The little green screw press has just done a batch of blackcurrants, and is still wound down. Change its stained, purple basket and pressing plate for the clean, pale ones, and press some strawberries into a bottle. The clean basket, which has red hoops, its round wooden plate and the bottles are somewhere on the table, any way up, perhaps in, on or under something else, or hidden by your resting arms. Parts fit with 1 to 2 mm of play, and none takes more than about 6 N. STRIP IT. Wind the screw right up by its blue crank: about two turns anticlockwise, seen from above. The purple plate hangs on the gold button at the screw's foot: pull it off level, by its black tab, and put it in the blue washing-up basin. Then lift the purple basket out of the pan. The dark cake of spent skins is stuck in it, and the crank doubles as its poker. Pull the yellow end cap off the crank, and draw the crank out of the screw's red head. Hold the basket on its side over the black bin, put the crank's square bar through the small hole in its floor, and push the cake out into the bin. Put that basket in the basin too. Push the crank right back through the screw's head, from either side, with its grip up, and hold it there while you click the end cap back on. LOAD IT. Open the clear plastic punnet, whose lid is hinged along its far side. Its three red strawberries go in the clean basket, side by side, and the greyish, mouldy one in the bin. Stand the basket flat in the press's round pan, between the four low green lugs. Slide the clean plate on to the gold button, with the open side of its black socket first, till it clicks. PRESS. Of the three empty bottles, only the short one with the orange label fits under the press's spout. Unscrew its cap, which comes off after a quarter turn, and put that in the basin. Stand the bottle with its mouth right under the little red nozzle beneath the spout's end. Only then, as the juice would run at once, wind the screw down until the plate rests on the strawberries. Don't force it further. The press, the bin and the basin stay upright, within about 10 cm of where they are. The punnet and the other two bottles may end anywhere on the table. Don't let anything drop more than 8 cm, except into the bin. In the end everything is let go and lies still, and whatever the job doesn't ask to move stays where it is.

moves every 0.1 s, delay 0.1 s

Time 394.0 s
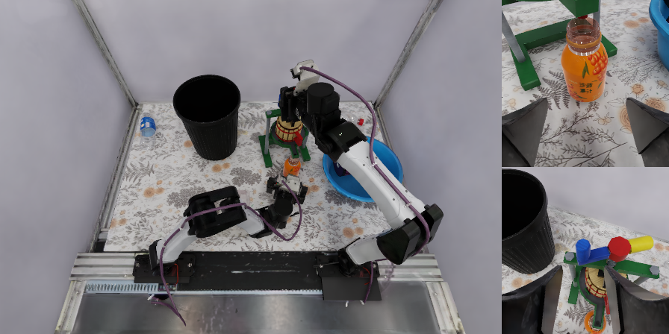C559 R527647400468525591594498534043 L537724372529505596596502471086

R491502520
R494491517504500503500
R497482515506501504500
R498478514507501504500
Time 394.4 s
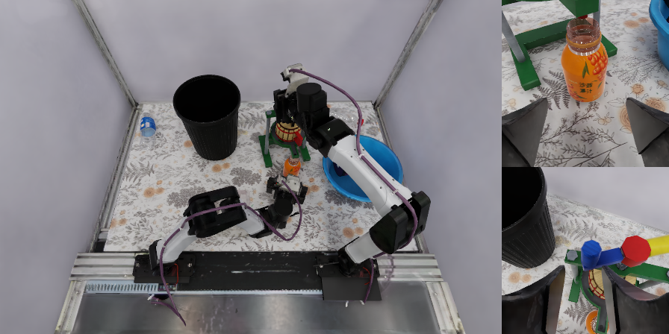C559 R523654405466530589593498536043 L537724372529505596596502471086

R499480513507501504500
R500484513506501503500
R500485513506501503500
R500486513505501503500
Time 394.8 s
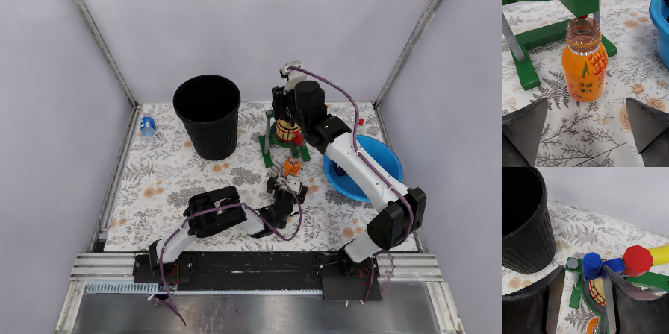C559 R522654407466528590593498536043 L537724372529505596596502471086

R500485510505501503500
R501485508505501503500
R502485506504501502500
R503486505504501502500
